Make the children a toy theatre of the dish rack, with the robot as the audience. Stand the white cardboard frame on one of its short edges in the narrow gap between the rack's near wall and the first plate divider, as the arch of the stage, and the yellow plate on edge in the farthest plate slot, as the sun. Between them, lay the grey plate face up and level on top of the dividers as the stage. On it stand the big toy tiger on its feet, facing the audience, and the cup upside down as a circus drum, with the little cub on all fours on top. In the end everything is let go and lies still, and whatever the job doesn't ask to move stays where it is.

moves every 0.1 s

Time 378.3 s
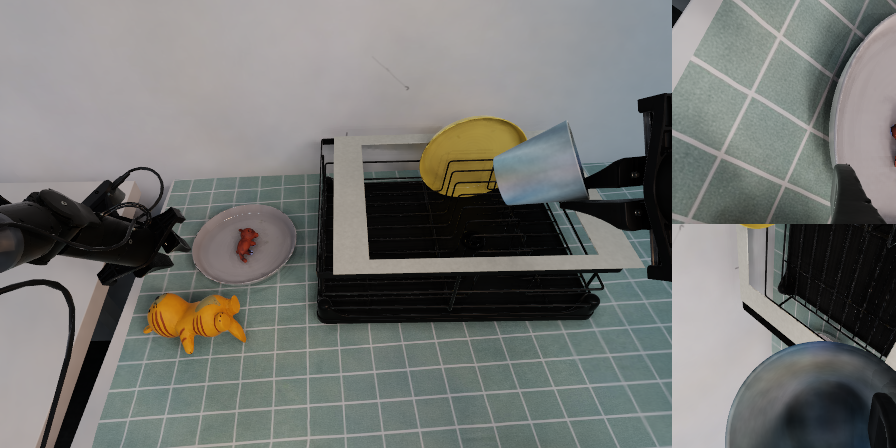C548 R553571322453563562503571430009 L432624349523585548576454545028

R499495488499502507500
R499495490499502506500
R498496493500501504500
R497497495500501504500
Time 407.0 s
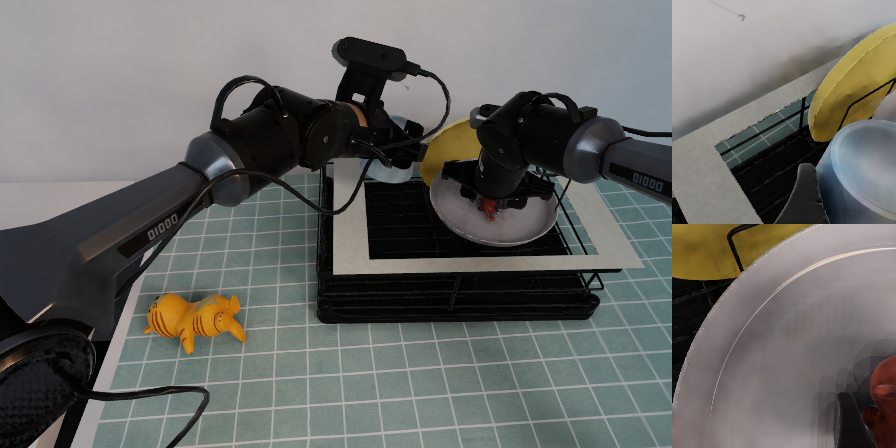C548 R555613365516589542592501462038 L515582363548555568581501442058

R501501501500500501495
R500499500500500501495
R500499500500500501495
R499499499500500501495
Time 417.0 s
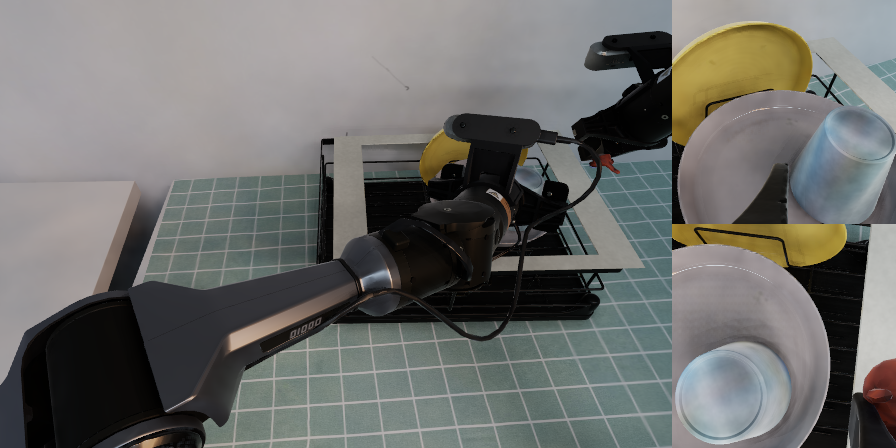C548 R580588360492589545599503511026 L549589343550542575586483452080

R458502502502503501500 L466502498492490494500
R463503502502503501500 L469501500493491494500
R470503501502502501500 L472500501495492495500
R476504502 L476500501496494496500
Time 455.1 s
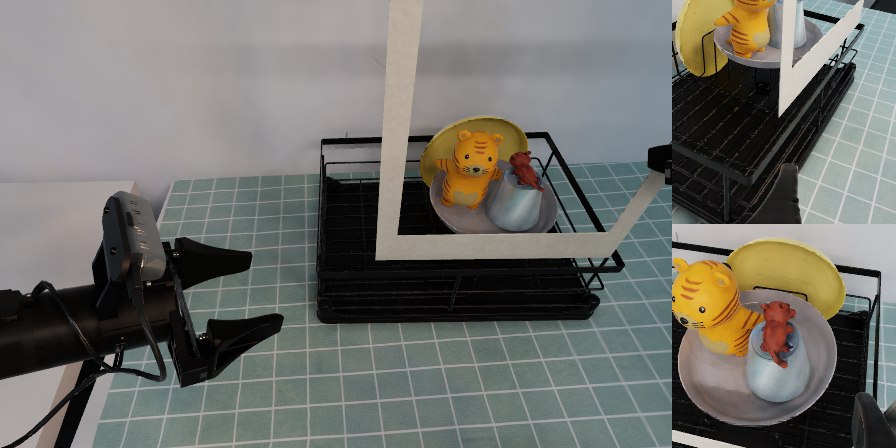C548 R580568334484560578598502519023 L477583303583537541545497411073

R500531498
R500534498
R500537498
R500538498500499499490
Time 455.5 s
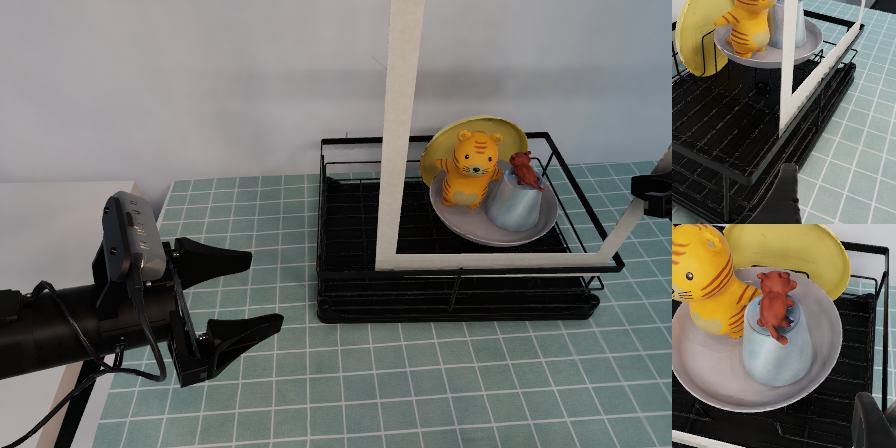C548 R580578333484560578598503519023 L477583303583537541545497411073

R500528498
R500526498501499499490
R500525498
R501524498
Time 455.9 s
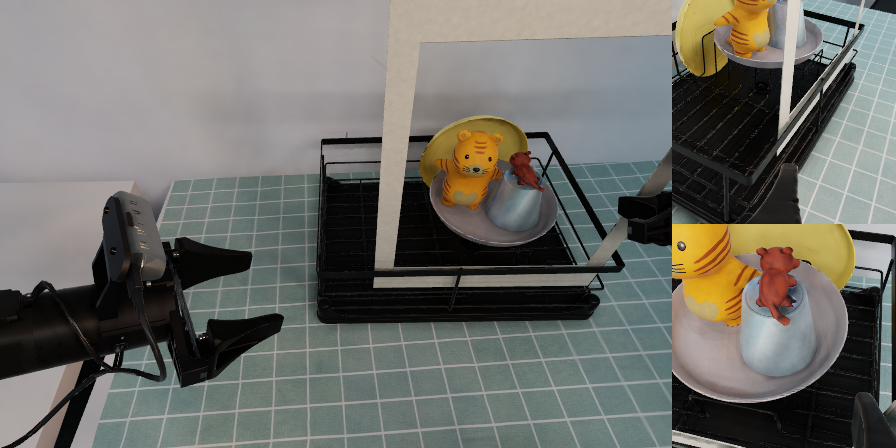C548 R580585333483558580598502519023 L477583303583537541545497411073

R501522498
R500521497499499499490
R500522497
R500520497
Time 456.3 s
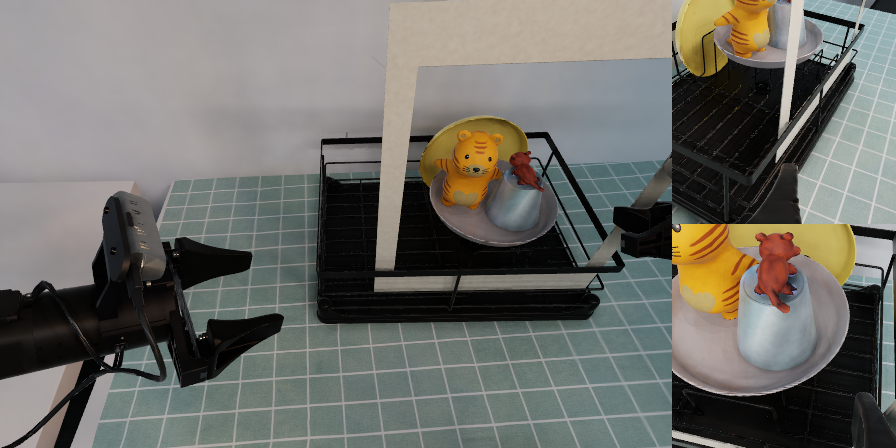C548 R580588332484556581598501519023 L477583303583537541545497411073

R500519497498500500490
R500519497
R500520496498499500490
R499519496
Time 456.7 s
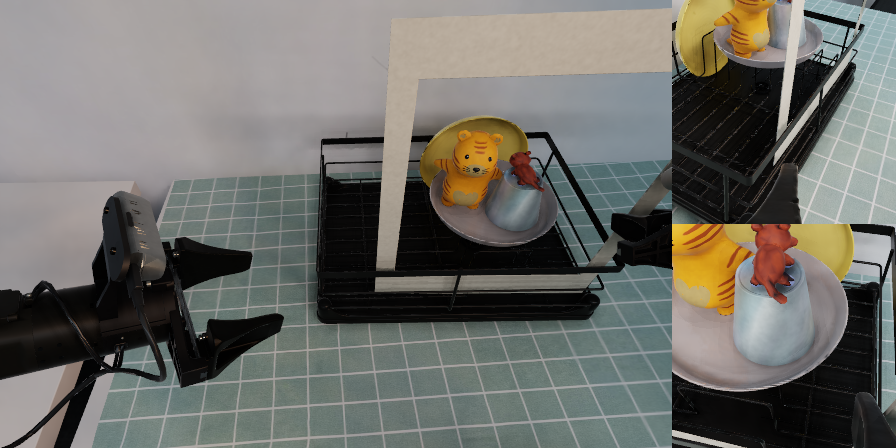C548 R581590332484555582598500519023 L477583303583537541545497411073

R499517496
R499514497
R499513498
R499512498
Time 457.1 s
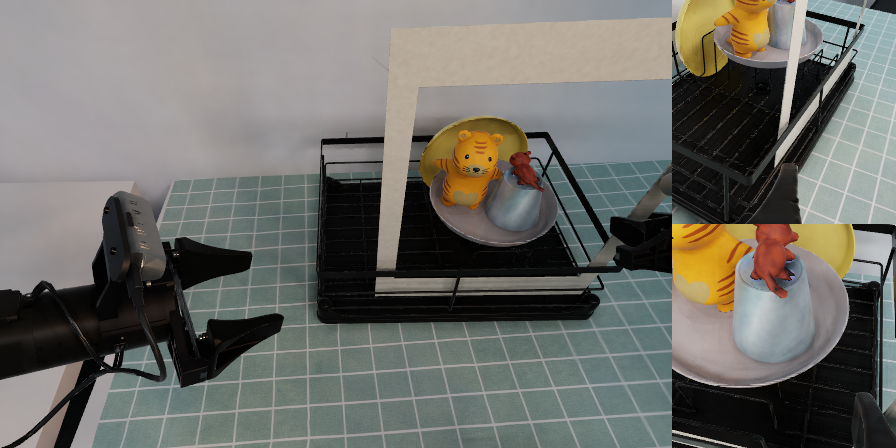C548 R581591332484554582598500519023 L477583303583537541545497411073

R498512497497499500490
R498512497497499500490
R499510498
R499506499
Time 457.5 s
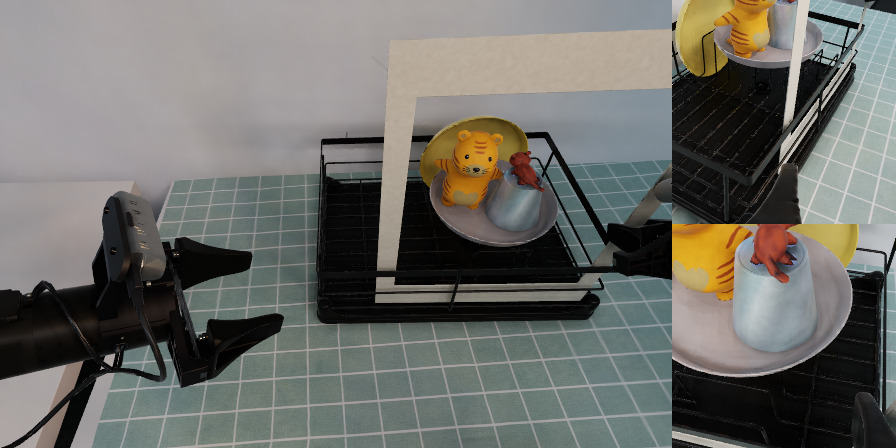C548 R581594331484556581598500519023 L477583303583537541545497411073

R499503499
hold
hold
hold
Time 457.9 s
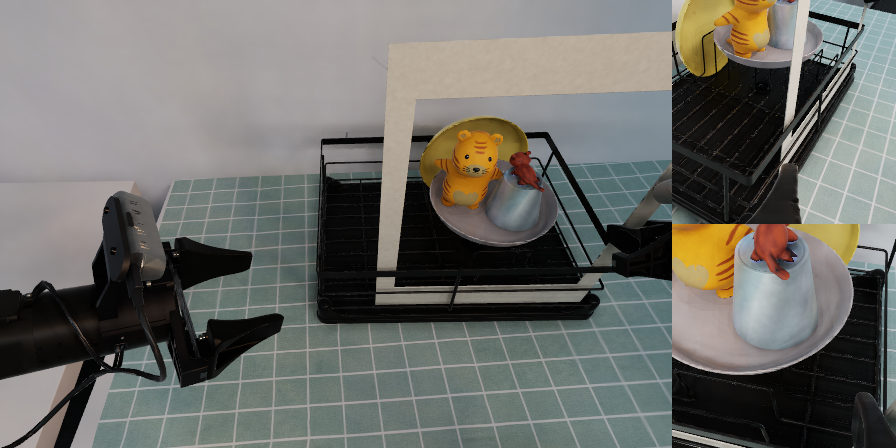C548 R581594331484556581598500519023 L477583303583537541545497411073

R499501498501500500490
R499501496503500500490
R499501496
R500501497
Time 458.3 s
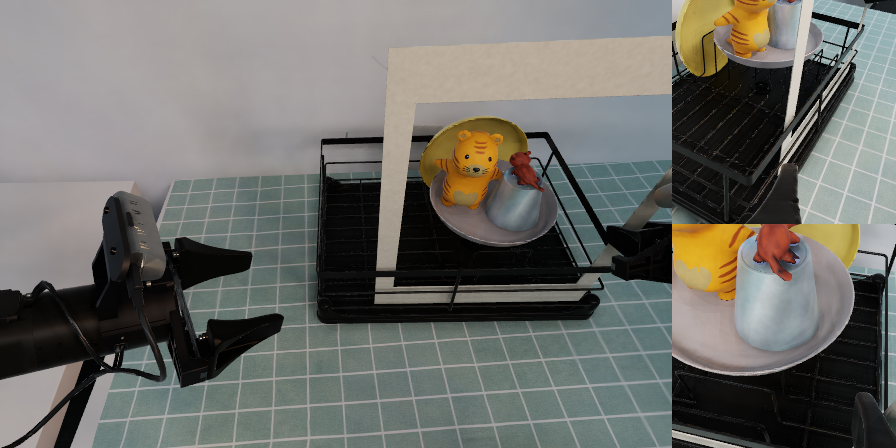C548 R580594331484554582598500519023 L477583303583537541545497411073

R500501497
R500501498
R500501498
R500501498
R500501498
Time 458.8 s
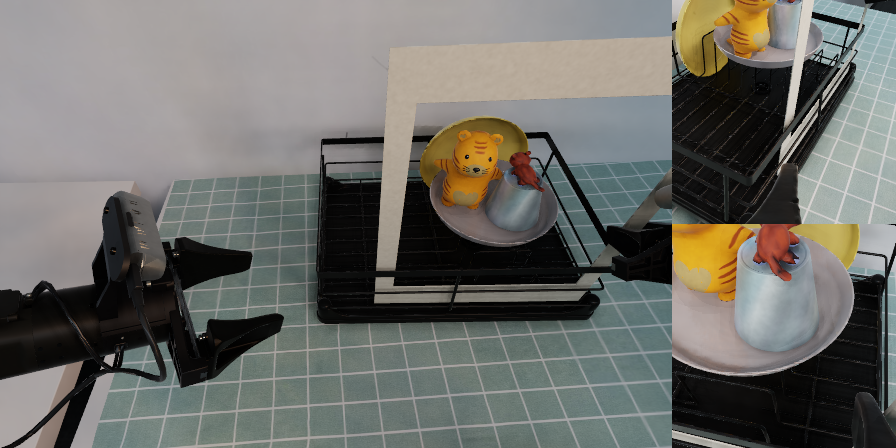C548 R580594331484554582598500519023 L477583303583537541545497411073

R500501498
hold
hold
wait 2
R500501500500500500522
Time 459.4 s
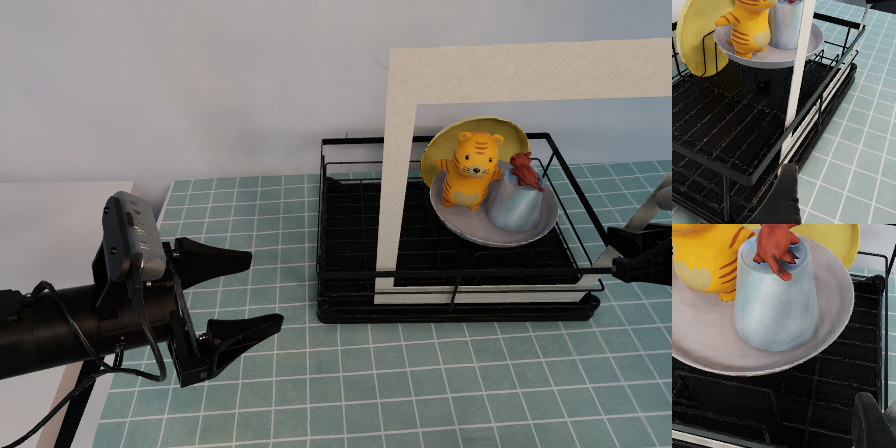C548 R580594330484554582598500519024 L477583303583537541545497411073

R500501500500500500522
R500500500500500500518
R500495503
R500494503
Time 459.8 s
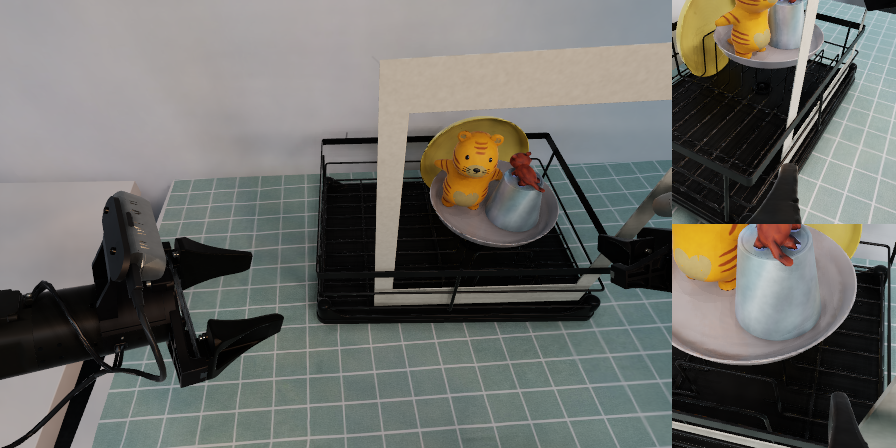C548 R580596329484555582598501519043 L477583303583537541545497411073

R500495503
R500495503
R502488495
R503483486
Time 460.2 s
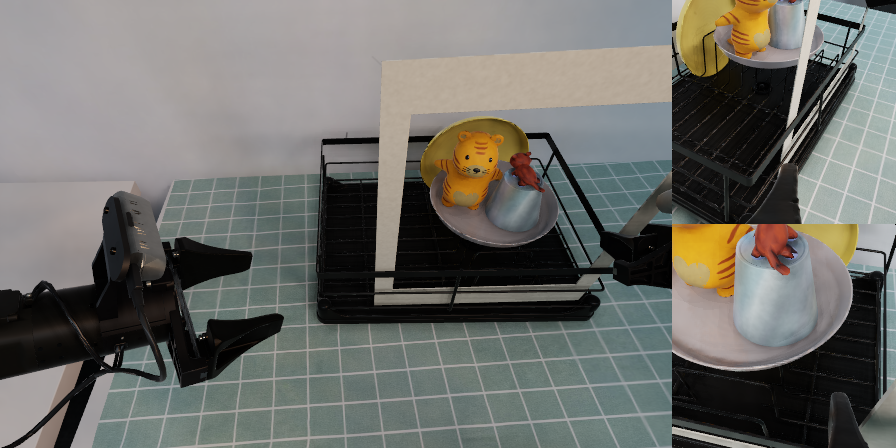C548 R581593329485554583598500518044 L477583303583537541545497411073

R506475473
R505471464
R504474464
R503479468497498500500
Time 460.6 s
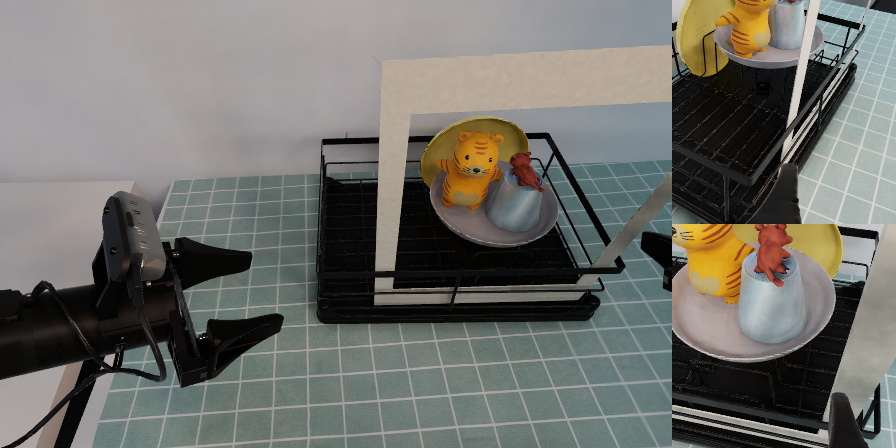C548 R583583319485553584598500518044 L477583303583537541545497411073

R500489480497498500500
R499496489
R499501495
R500501497
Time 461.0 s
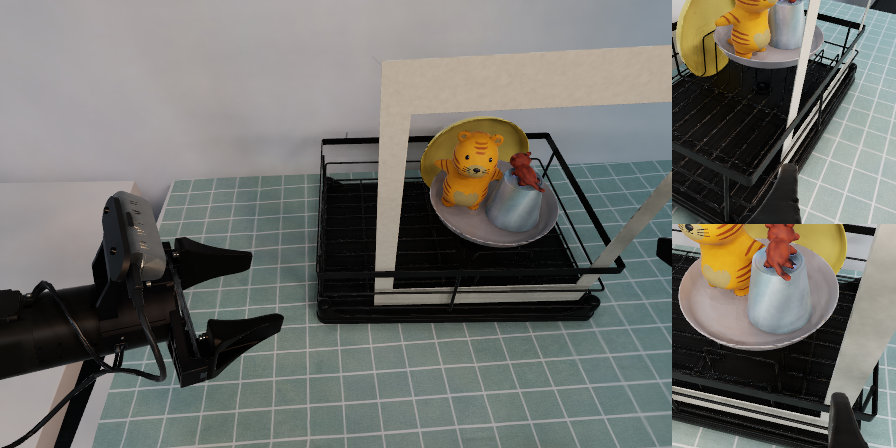C548 R583581316483554583598500520044 L477583303583537541545497411073

R500501498
R500501498
hold
hold
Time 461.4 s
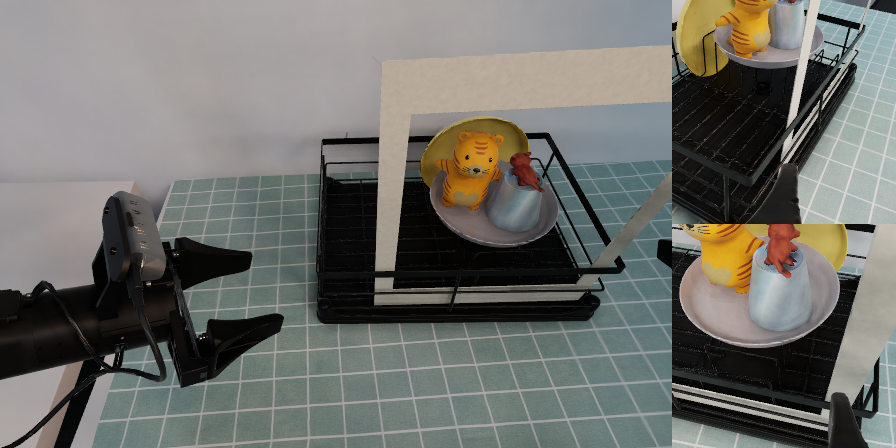C548 R583582316483555582598500520044 L477583303583537541545497411073

hold
hold
hold
hold
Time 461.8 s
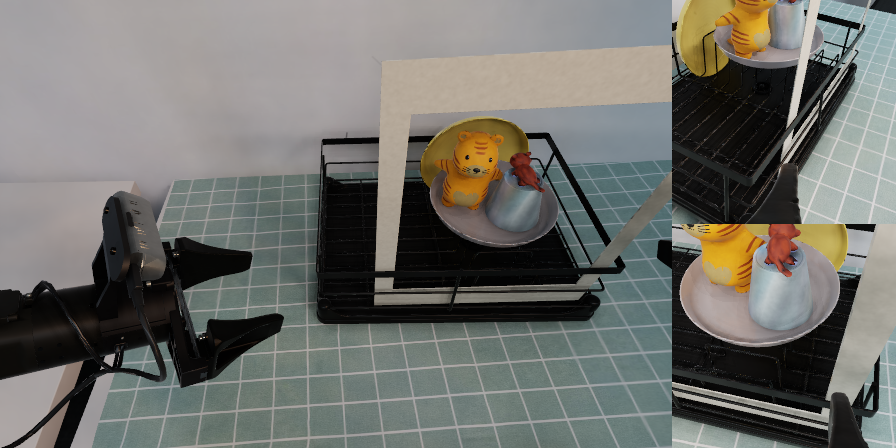C548 R583582316483555582598500520044 L477583303583537541545497411073

hold
hold
hold
hold
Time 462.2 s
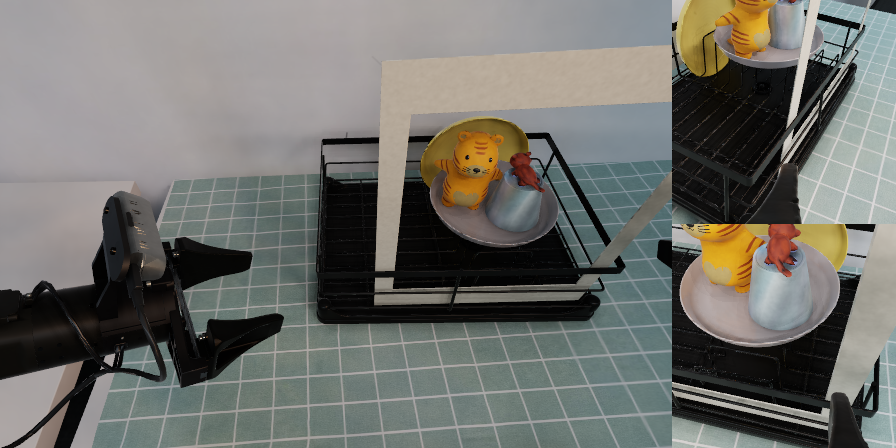C548 R583582316483555582598500520044 L477583303583537541545497411073

hold
hold
hold
hold
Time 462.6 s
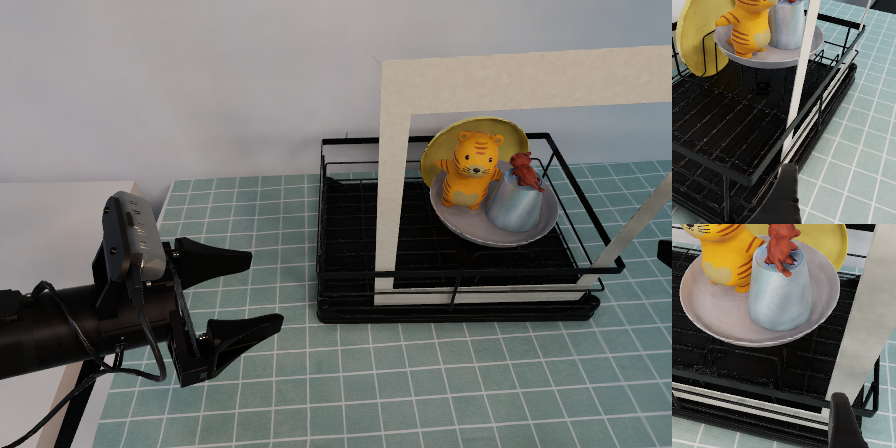C548 R583582316483555582598500520044 L477583303583537541545497411073

done
